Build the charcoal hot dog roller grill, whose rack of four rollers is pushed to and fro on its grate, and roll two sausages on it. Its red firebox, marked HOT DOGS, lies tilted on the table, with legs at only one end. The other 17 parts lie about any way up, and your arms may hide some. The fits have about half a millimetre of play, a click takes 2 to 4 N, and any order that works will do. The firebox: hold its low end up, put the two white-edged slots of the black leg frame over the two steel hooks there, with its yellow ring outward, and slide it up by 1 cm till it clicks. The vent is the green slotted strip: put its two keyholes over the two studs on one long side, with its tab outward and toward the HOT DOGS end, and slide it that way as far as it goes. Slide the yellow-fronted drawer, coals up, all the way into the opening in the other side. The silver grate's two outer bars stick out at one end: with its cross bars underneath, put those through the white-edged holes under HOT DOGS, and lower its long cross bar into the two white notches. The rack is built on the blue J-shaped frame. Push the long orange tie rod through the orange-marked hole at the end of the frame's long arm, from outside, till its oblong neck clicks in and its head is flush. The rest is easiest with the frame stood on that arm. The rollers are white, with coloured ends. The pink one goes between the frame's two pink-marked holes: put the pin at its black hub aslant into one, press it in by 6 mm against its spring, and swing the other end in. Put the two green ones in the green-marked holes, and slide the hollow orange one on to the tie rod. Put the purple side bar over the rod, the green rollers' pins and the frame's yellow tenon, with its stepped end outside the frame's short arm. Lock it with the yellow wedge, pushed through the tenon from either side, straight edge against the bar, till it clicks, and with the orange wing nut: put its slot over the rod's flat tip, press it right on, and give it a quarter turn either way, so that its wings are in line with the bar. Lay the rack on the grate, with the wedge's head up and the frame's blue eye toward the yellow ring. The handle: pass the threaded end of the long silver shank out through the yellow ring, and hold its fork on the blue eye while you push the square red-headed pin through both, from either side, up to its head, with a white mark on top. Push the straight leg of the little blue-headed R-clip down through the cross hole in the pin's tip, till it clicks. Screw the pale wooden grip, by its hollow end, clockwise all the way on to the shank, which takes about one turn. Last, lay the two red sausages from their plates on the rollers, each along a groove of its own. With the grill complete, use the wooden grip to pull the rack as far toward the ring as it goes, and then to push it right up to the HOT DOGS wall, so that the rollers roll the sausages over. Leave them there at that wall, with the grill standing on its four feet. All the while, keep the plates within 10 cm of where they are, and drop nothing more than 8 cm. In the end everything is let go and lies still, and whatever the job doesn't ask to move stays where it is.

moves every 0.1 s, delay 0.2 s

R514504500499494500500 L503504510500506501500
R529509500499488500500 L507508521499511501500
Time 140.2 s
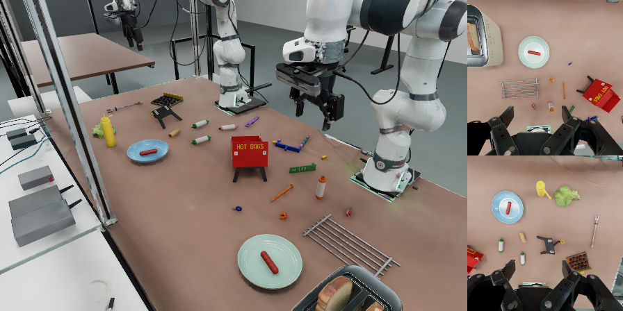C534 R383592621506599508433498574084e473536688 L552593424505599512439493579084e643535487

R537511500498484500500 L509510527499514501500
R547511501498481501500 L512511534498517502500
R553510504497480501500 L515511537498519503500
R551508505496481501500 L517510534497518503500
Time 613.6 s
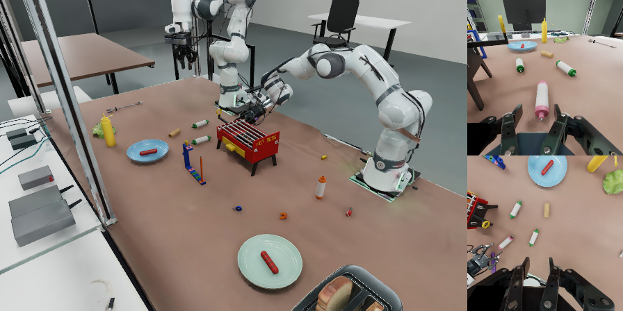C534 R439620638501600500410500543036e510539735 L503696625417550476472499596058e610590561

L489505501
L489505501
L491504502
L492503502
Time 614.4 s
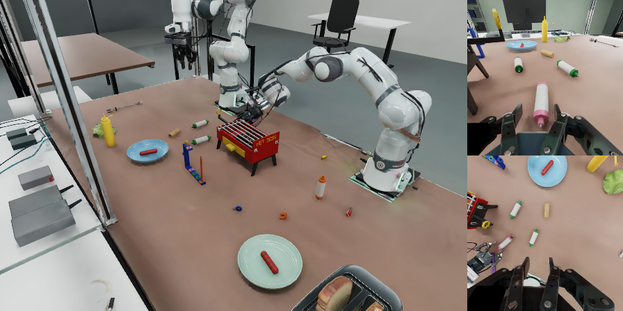C534 R439620638501600500410500543036e510539735 L500698624417550476472499596058e609593560

L497500503
L497500503
L497500503
L497500503
L497500503
L498501502
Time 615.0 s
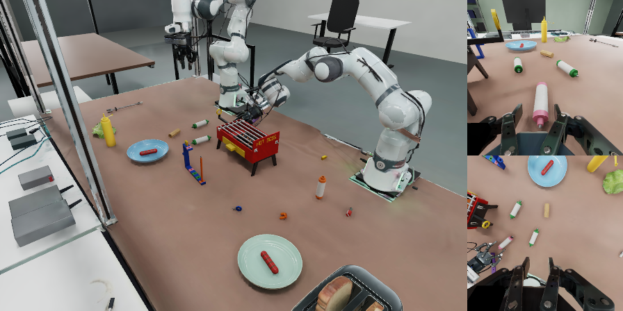C534 R439620638501600500410500543036e510539735 L500698624417550476472500596058e609594560

L499502501
hold
hold
hold
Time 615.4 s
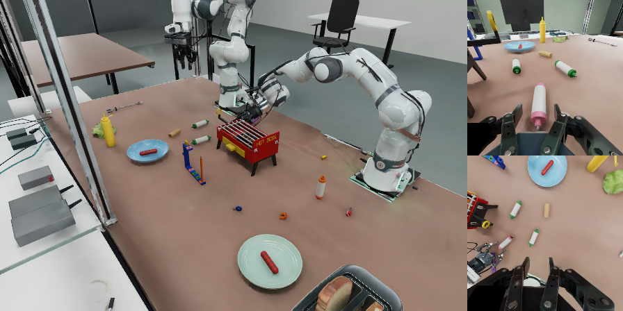C534 R439620638501600500410500543036e510539735 L499698625416550476473500596058e609594561

hold
hold
L501501498
L501501498
L501501499
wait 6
L501501499500500499460
L501501499500500499460
L501501499500500500460
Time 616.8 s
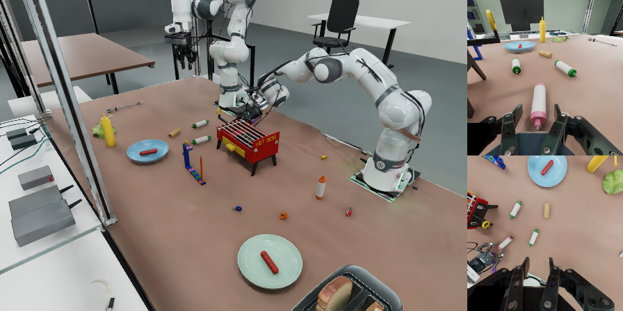C534 R439620638501600500410500543036e510539735 L499698625416550477473501596057e609595561

L501500498500500500460
L501500498500500500473
L501500498500500500473
L501500498500500500473
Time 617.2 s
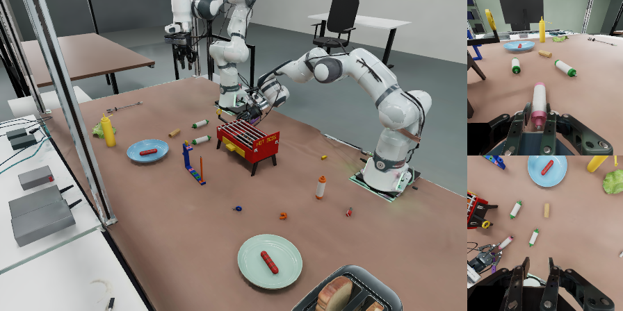C534 R439620638501600500410500543036e510539735 L499698625416550477474501596028e609594560

L501500498
L501500498
L501500498
L501500498
L502500499
L502500499
L502500499
L502500499
L502500499
L502500499
L502500499
L502500499
L502488500
L502475501
L502459508
L502445515
L505434524
L507428531
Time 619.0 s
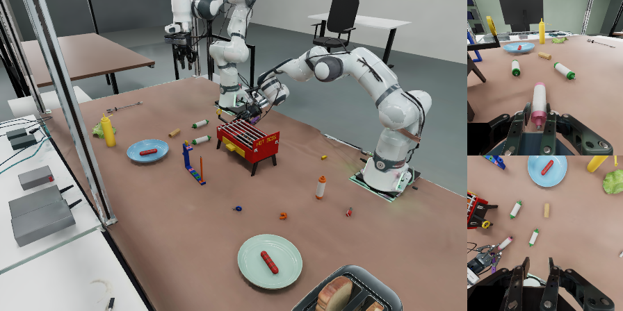C534 R439620638501600500410500543036e510539735 L498694626416550477474500597028e609592560

L507427531500497500490
L505429530501496500490
L499434518506493499490
L493438508510490498490
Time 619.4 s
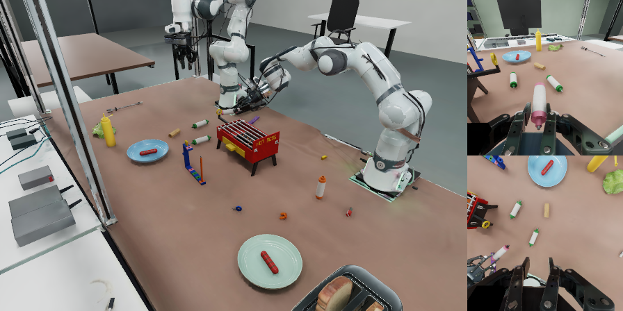C534 R439620638501600500410500543036e510539735 L500675634417551478474499596028e612585559

L486442494514486497490
L482444485517484497490
L481445480520483496490
L482446479522482496490
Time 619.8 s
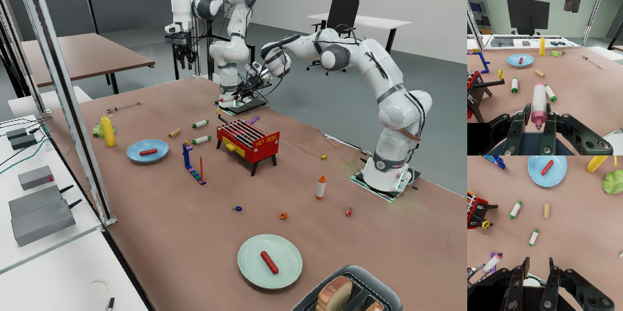C534 R439620638501600500410500543036e510539735 L500657637420554476465490593028e613580558

L485445479523482496490
L488445480523482497490
L491444481523482497490
L493444481523482497490
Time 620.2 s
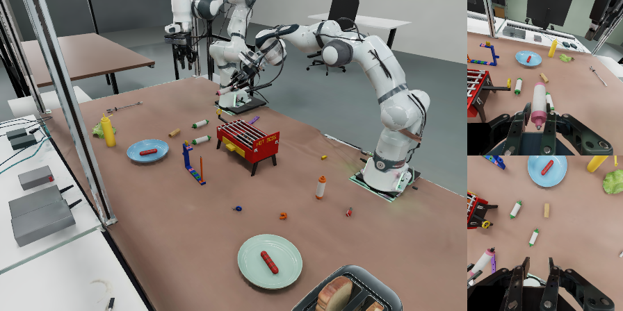C534 R439620638501600500410500543036e510539735 L494643631426562475450473582028e612573552

L494444482523482497490
L495443482523482496490
L496442482524482496490
L496441482524483496490
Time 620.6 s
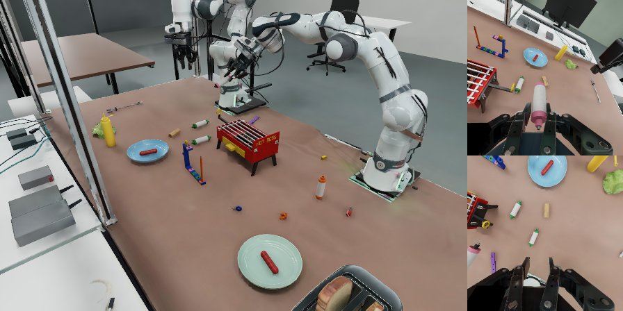C534 R439620638501600500410500543036e510539735 L491627625432570479437457565028e612566546

L498440482524483497490
L499440482524484496490
L501439483524484496490
L502438483525485496490
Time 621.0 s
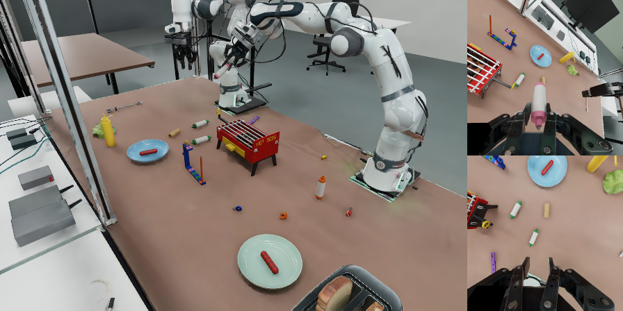C534 R439620638501600500410500543036e510539735 L490611620437576486426447542028e613560539

L503437484525485496490
L505436484525486496490
L506434484525486496490
L507433485525487496490
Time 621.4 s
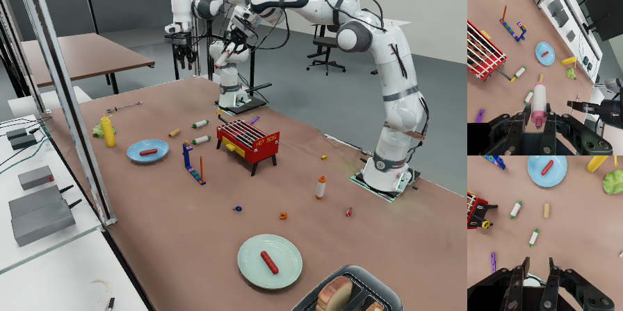C534 R439620638501600500410500543036e510539735 L490594614441581496420442517028e616554533

L508431485526487496490
L510429485526487496490
L511428484526488497490
L513426484526489497490
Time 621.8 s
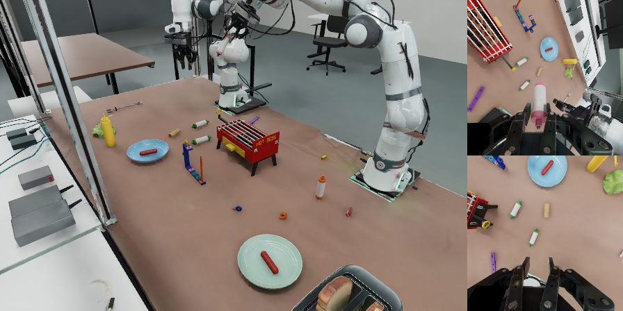C534 R439620638501600500410500543036e510539735 L492575609444582510417444492028e619549527

L513429484526490497490
L513432483525491496490
L503453482521493496490
L493472482516495495490
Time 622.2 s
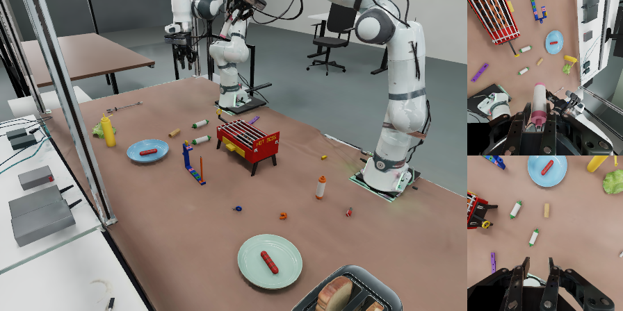C534 R439620638501600500410500543036e510539735 L496555604445580524418452469028e624544521

L482498483510497495490
L474516485506500495490
L470525488503502496490
L468529488502503496490
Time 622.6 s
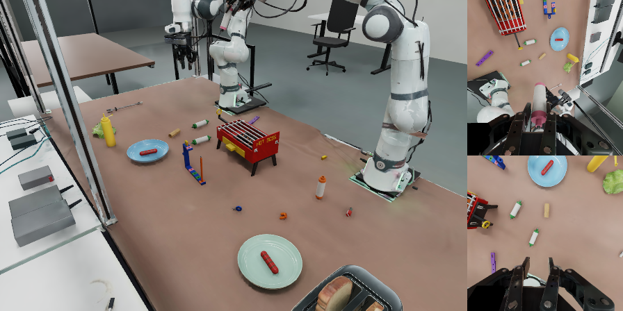C534 R439620638501600500410500543036e510539735 L495548597447578532418462457028e625542517

L468530488502503497490
L468528487502504497490
L475517491502503498490
L476517489502503498490
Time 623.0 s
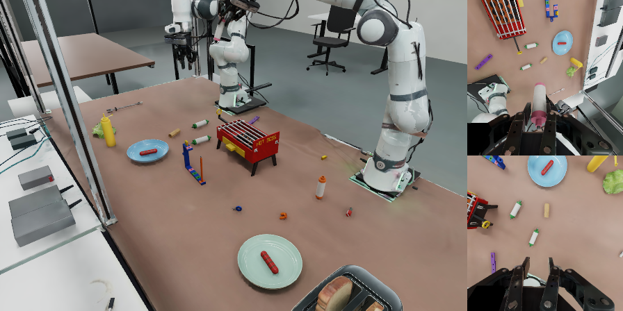C534 R439620638501600500410500543036e510539735 L487559592451581533416466457028e620545516

L475516487503503498490
L472520485503504498490
L475514488503503499490
L474516486503503499490
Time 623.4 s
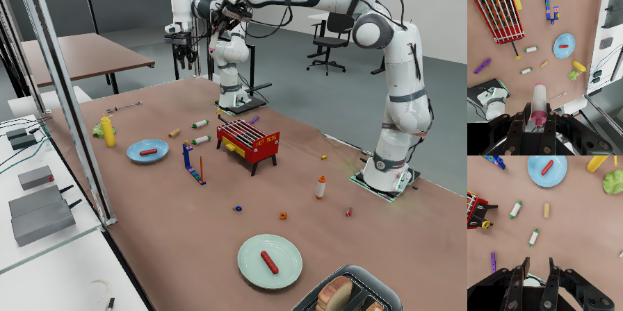C534 R439620638501600500410500543036e510539735 L481568587454583533414470458028e616547515

L474517486503503499490
L472520483503504498490
L476514487503503499490
L475515485504503499490
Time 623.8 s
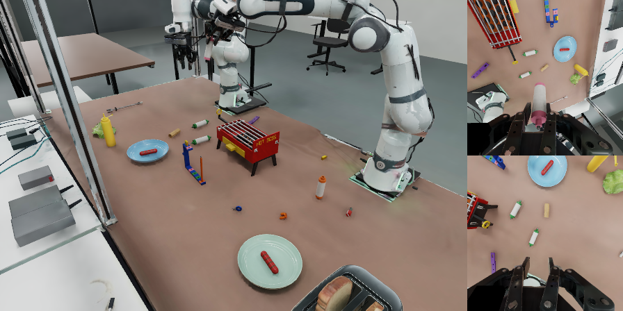C534 R439620638501600500410500543036e510539735 L475576581457584534413472459028e612549514

L475517484504503499490
L473520481504503499490
L477514485504503500490
L476515484505503500490
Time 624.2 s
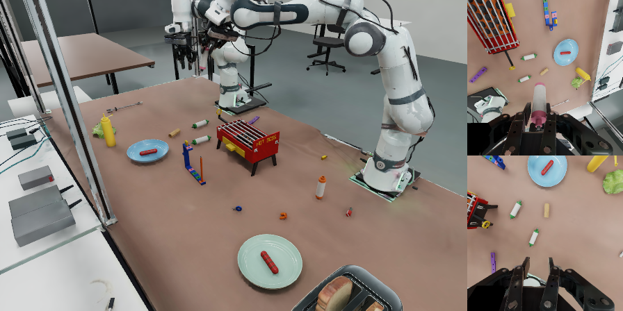C534 R439620638501600500410500543036e510539735 L470584575460585535412475459028e608552512

L476516483505503499490
L475519479505503499490
L478513484505502500490
L478514483505502500490
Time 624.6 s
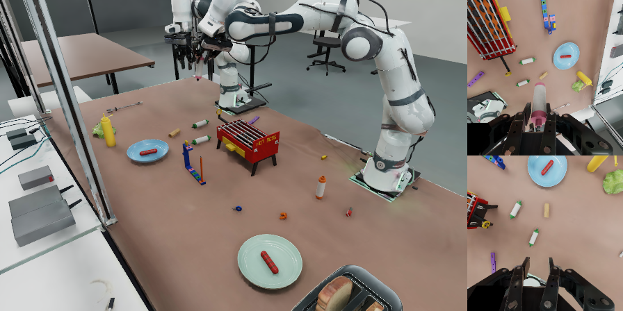C534 R439620638501600500410500543036e510539735 L465593568463585537411478460028e604555510

L478515482505502500490
L477518478506503500490
L479513483506502500490
L478514481506502500490
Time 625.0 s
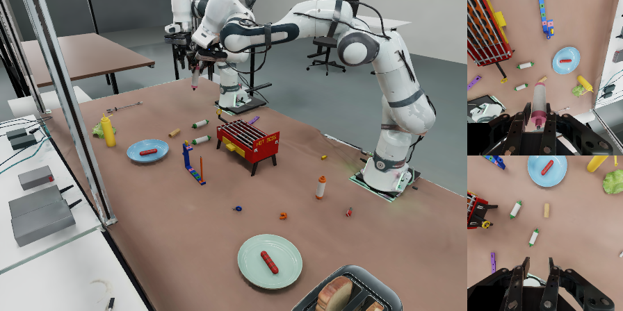C534 R439620638501600500410500543036e510539735 L460601560465585539411481459028e601558507

L478515480506502500490
L478518478507502500490
L481513483506502501490
L481514480507502501490
